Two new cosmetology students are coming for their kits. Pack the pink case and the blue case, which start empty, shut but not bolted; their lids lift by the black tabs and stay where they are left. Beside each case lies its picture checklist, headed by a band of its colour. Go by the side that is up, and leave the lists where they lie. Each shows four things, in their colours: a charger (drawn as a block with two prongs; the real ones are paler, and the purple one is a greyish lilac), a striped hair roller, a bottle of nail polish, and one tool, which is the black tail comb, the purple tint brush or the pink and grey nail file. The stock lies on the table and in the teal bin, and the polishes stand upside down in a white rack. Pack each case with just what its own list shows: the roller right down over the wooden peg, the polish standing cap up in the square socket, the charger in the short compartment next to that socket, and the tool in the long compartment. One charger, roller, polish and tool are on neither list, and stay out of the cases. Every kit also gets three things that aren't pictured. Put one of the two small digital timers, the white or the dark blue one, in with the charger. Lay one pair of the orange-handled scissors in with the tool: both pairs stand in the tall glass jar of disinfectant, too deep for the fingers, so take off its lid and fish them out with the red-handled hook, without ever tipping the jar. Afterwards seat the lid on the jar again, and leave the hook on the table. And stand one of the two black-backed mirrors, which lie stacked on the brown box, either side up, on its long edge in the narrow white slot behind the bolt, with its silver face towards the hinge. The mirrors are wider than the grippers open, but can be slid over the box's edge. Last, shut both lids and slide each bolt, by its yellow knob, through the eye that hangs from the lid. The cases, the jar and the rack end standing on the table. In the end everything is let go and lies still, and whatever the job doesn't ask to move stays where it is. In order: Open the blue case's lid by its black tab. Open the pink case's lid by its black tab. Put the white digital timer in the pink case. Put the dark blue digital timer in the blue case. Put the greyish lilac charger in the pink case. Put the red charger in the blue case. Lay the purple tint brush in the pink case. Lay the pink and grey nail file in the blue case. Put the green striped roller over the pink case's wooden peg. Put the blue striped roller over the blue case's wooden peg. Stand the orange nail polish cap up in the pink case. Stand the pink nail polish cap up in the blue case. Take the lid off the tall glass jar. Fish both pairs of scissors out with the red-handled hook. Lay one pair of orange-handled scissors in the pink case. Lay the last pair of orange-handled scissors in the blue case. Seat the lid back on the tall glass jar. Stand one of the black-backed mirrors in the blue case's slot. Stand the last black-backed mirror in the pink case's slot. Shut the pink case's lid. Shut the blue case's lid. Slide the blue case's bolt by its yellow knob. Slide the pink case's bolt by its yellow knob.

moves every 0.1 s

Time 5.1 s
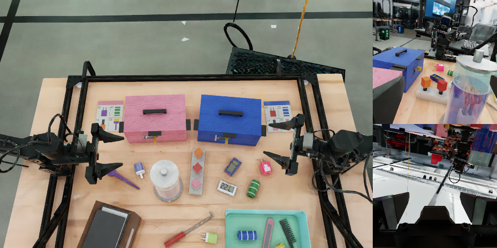C565 R558706332403502523478517404080 L452707324600500507507488401080

R499504503494503495500 L503504504500496504500
R497508506488506491500 L506508509501493507500
R495510508483511488484 L508510513501489509479
R493511508482514486484 L509513514502487511479
R492510508484517487477 L510515515504485512470
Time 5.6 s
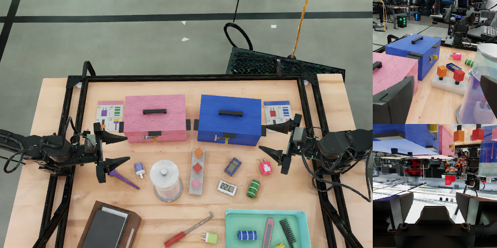C565 R556710336410526535463500407063 L455712328596514522523493403058

R491510508486518489486 L510516516505485512481
R489509505489518491480 L510516515506485512472
R487509504491519492487 L509517514507485512482
R485509501495519494480 L508518512509485511473
R484510500497519496486 L508518511510485510482
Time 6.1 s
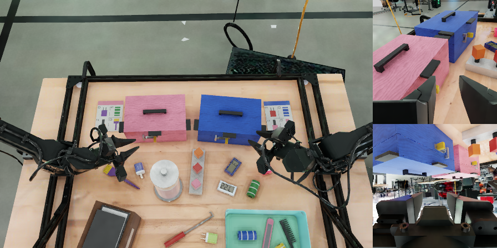C565 R550716337431545556435495424033 L459722335582529548546514413015

R483510497500518499480 L508518510510486509481
R482511495502518501487 L507518510511487508491
R480512492505516503483 L512519513509490507500
R479513490506514504489 L516519516508492506500
R479519490508511505488 L515514516504495504500
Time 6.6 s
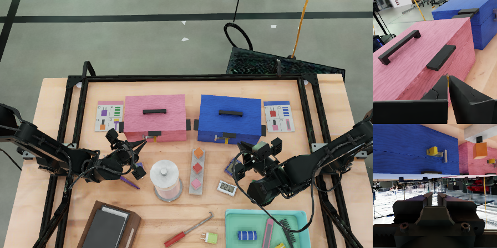C565 R540722334447538576417496444003 L464731341568530567558533426000

R479523490510510506494 L512509512502498502500
R488527504511509503500 L507504507
R497529517511509501500 L503501502
R505522522508506496500
R507511518504504496500
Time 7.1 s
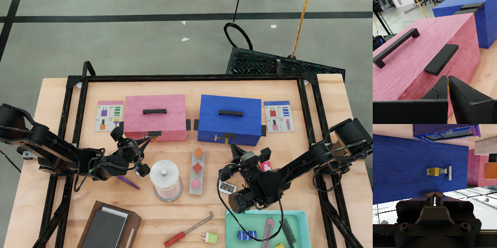C565 R537734338457524587410502456000 L467733343567530568558535427000

R505504509501501497500
R502502503
hold
hold
hold
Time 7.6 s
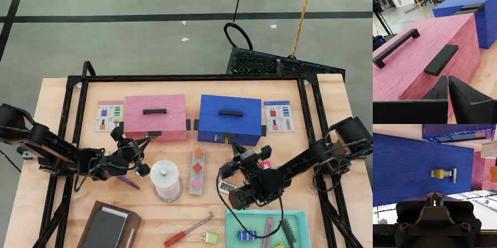C565 R538735340458524588410504456000 L467733343567530568558535427000

R499502505 L505501505
R496503510 L509503510499499499500
R494503513 L510502511
R493503514 L509500510
R496497510 L505492507
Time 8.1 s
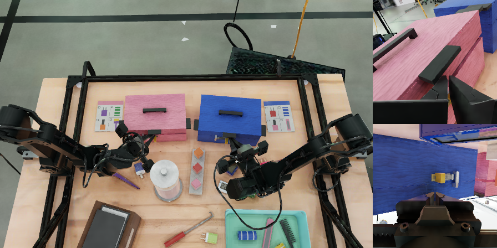C565 R536735345458524588410503456000 L470733347567531568559534427000

R499491505 L502487504500501499500
R501484503499498500500 L499480505498501499500
R501480505499497499500 L499475507497501499500
R501471511497495499500 L499468513495501500500
R502465515496494498500 L498462519494501501500
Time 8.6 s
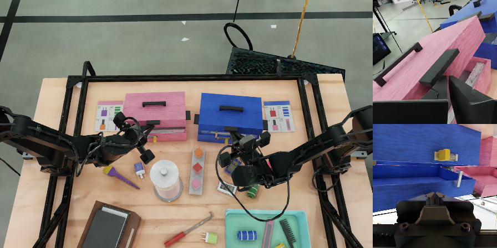C565 R536725348454528585413503452000 L470721352568533565559529424000

R502462522494493497500 L498462525492502503500
R502463525493493496500 L498464528492502503500
R503466532492493495500 L498469533491502503500
R504469535492493494500 L498472536491501504500
R504474539490492494500 L498478539491501505500
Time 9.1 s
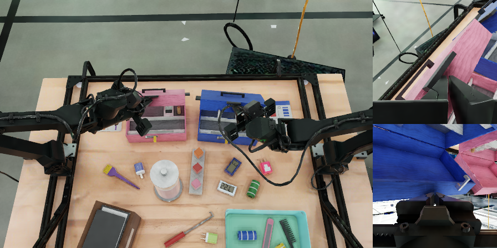C565 R537708363448543574419502441000 L470705368567547558556519419000

R504480540490492493500 L498482541491501506500
R505486543490492492500 L498489543490501507500
R505491544490492491500 L499493544489501507500
R505498545489492490500 L499500545489501507500
R505504546488493489500 L499505544489501508500
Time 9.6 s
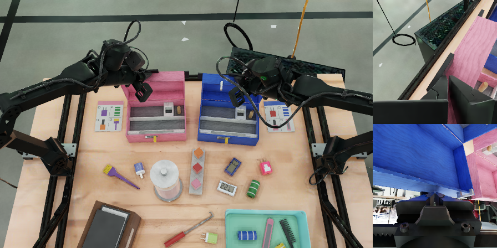C565 R539703386447563557427501431000 L469702390560565547554510416000

R504510545488493489500 L498511544489500509500
R505514544488492488500 L499515543489499510500
R504521540488492487500 L499522540489499511500
R504526538488492487500 L499525537489500511500
R503527531489493488500 L499526529490500510500
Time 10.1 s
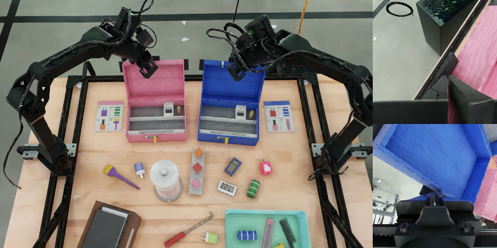C565 R541711405456581538435500424000 L468710409548581535554504416000

R503527525490494489500 L499524523491499508500
R501522517492495491500 L500519516493499506500
R501518512494496492500 L500516512495500505500
R502508507496498495500 L499506506497500504500
R503500503498499497500 L497498503498500503500
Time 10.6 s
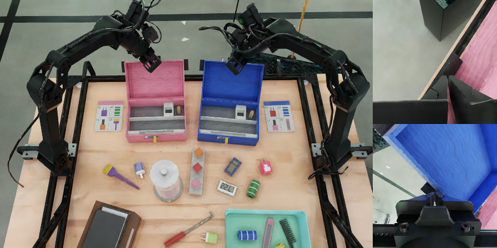C565 R542721414466591524441499419000 L468719417539588526555500416000

R505489501 L495488501
R506482500 L495483500
R504487500 L496489500
R501495500 L499496499
hold
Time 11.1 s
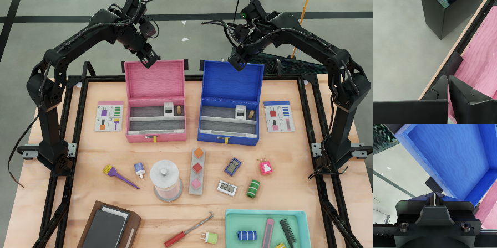C565 R544716414467592523441499419000 L466714417538589525555500416000

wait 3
L505493491501503500500
L509486481502505500500
L517478464502510499514
L522475452502513500509
L528481445502516500515
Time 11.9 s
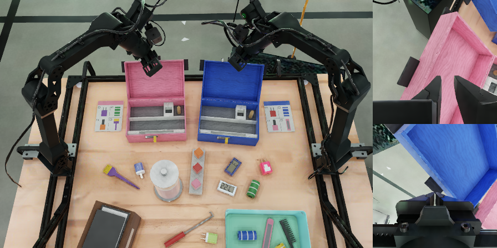C565 R544716414467592523441499419000 L474705402542588521541502409011

L531487443502517500507
L536504446501517501514
L539514449500516501510
L540525454499515501513
L539530457498514501508
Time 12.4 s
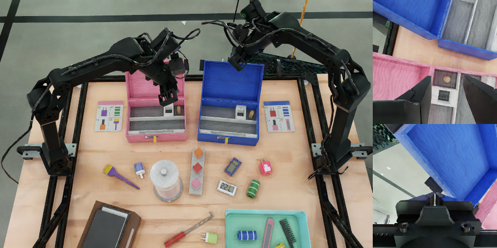C565 R544716414467592523441499419000 L491708379546588511517504401028

L538532456498514501512
L537532455498513502508
L536531454499513501511
L536530452499512500507
L534527450499512499510
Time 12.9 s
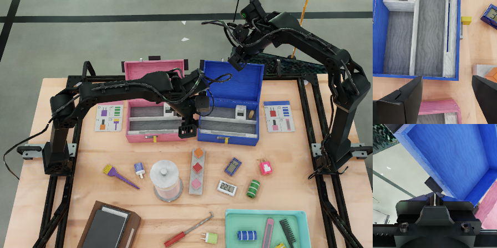C565 R544716414467592523441499419000 L511725354545589497492501400046

L532524447499512499506
L530521445499512499506
L528519443499512498500
L526519442499511497500
L524519441499511497500
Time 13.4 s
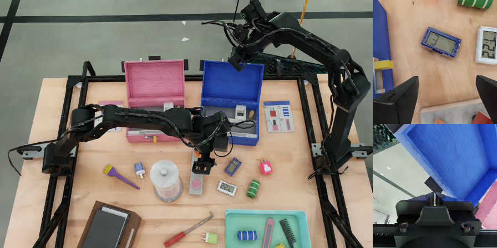C565 R544716414467592523441499419000 L526736326547587486471500404053

L521521443499510497500
L519523446499509498500
L515523464499506498500
L509520482
L504511495
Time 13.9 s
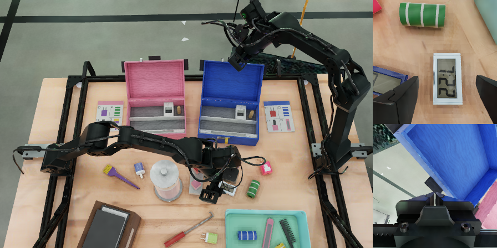C565 R544716414467592523441499419000 L533746307548586480461500408053

L501504498
hold
hold
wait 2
L502506498
L504511497
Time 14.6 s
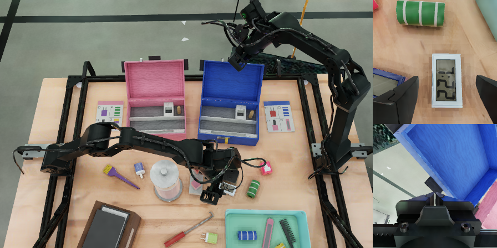C565 R544716414467592523441499419000 L534748307547586480461500408053

L504513497
L504510498
L502508499
L502506499
L501503500500500500468
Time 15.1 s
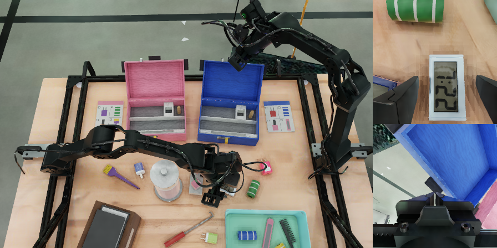C565 R544716414467592523441499419000 L535752306547586480461500408048

L500502499500500500468
L500500500500500500478
L500500500500500500489
L500500501500500500489
L500501500500500500489
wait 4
L499491500
L499480500
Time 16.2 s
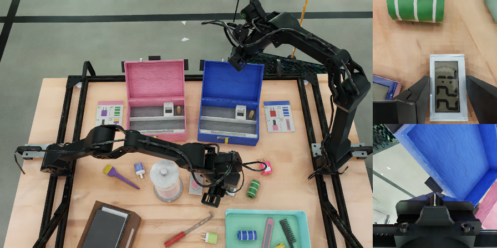C565 R544716414467592523441499419000 L535751306547586480461500408033

L493466515501499499490
L487459529502497499490
L478463545502495499490
L473470550502494499490
L466478553503494499490
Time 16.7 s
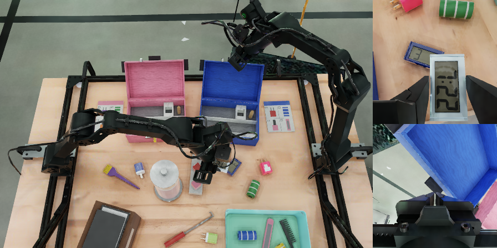C565 R544716414467592523441499419000 L527735321550585485467503406033

L463479553503494499490
L459483550503494500490
L457484549503493499490
L453487546503493499490
L450489544503493500490
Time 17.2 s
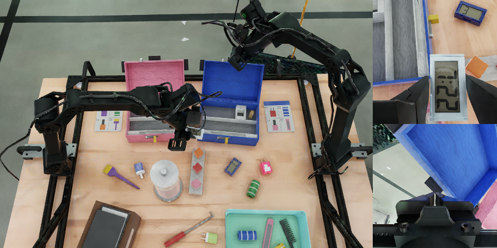C565 R544716414467592523441499419000 L504724348552585496479508403033

L448493543504492500490
L447496542504491500490
L448504542504491500490
L448508543504490500490
L457521540504491500490
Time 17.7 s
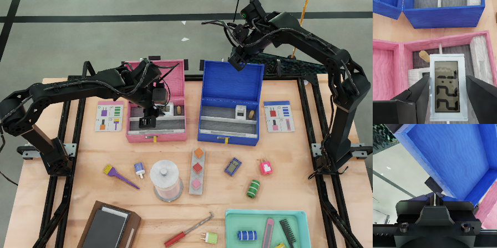C565 R544716414467592523441499419000 L478725369552585510495515401033

L465531536504492500490
L481531521503495501490
L492525510
L499513502
L499505501
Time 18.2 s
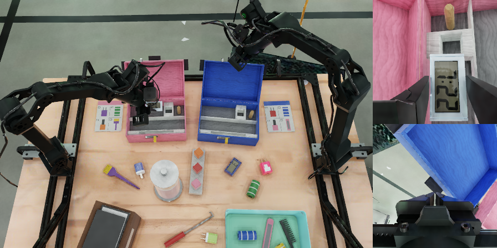C565 R544716414467592523441499419000 L470736377551585516501518402033

hold
hold
L501505500500500498490
L501510499500500496490
L500513498500501497490
L500512500
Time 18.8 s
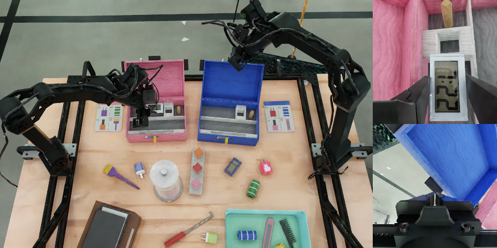C565 R544716414467592523441499419000 L471739376554583516501518402033

L500510500
L500508500
L500504500
hold
hold
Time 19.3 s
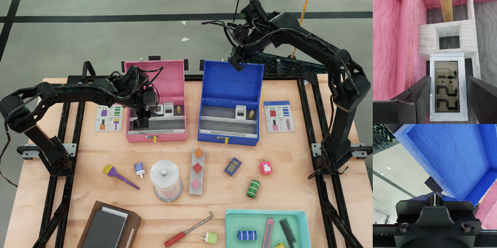C565 R544716414467592523441499419000 L471742377554583516501518402033

hold
hold
L500500500500500500514
L500500500500500500505
L500500500
hold
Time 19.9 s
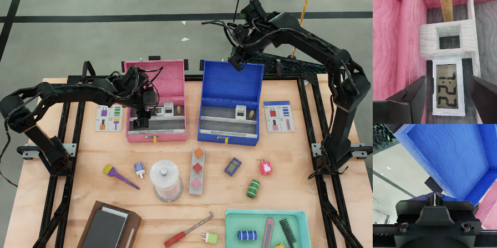C565 R544716414467592523441499419000 L471742377554583516501518402038

hold
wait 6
R501493489500496498500 L498492499
R501486478500493495500 L496484499
R499482457500485491514 L497481499
R499483442500479488512 L497482499
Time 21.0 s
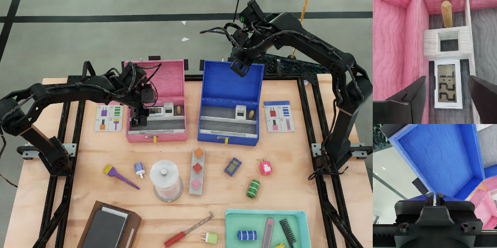C565 R544711402472594518453503412007 L470736376554583516501518402038

R495495434499472486520 L498490500
R493508433498469485512 L499496500
R491521435498467485516
R491527438498466486511
R491532439497465488515
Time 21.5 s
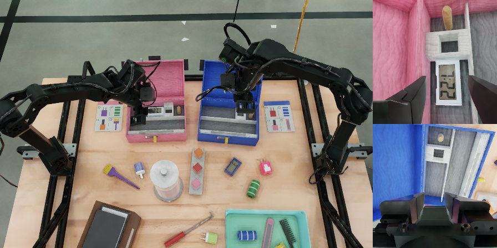C565 R540715373488599505502506400030 L469735376554583516501518402038

R493533440497464489511
R495535441498461489518
R495534441499458490514
R495534444501460494508
R495535447501462497500
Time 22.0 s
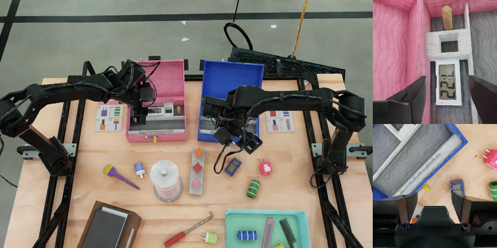C565 R536734340504600500570497429052 L469735376554583516501518402038

R497529464500477499500
R500522480500490500500
R501511493
R501504497
hold
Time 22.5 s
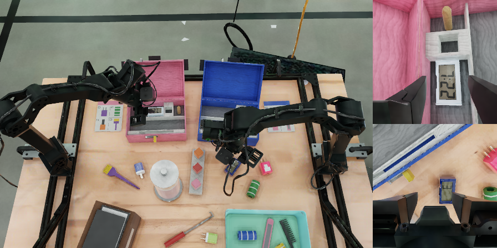C565 R536741332504600500580497440052 L469735376554583516501518402038

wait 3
R502507491
R504514483
R506523479500501500500
R506527481
R504524489
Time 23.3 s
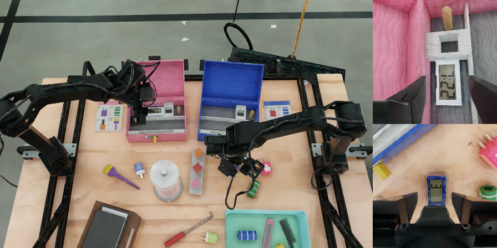C565 R539750325504600501579498439052 L469735376554583516501518402038

R501518496
R500512501
R500509500
R500505500500500499468
R500502500500500499468
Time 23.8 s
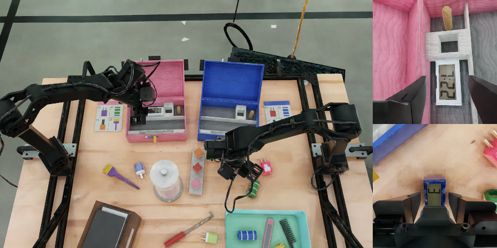C565 R539755324504600501579497439037 L469735376554583516501518402038

R500500500500500500479
R500500500500500500488
R500501500500500500488
R500501500500500500488
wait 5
R500491500
R501482500
R497467508500505501490
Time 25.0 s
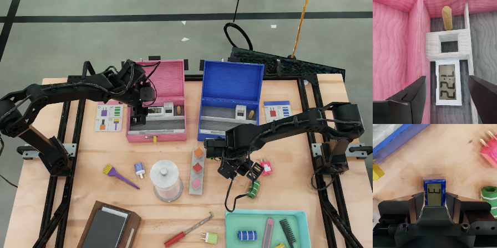C565 R539752324504600501579497439033 L469735376554583516501518402038

R495457516501510501490
R491457533503520502490
R489463545505528502490
R490473557505534502490
R493481560505535502490
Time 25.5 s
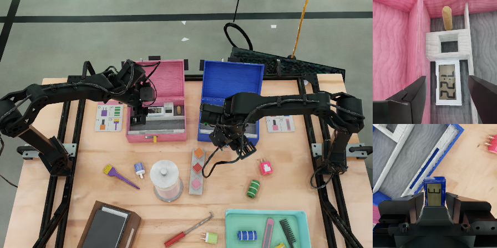C565 R534733342503600505552503415033 L469735376554583516501518402038

R498488563506536502490
R501491563506535502490
R505504557505532502490
R506514552505529502490
R504520530503517501490
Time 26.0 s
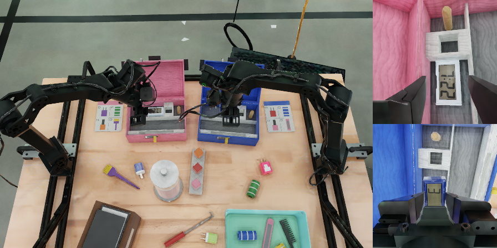C565 R536734373505599514494514401033 L469735376554583516501518402038

R501520513501507501490
R499511501
R500504501
hold
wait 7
R497507499501500498490
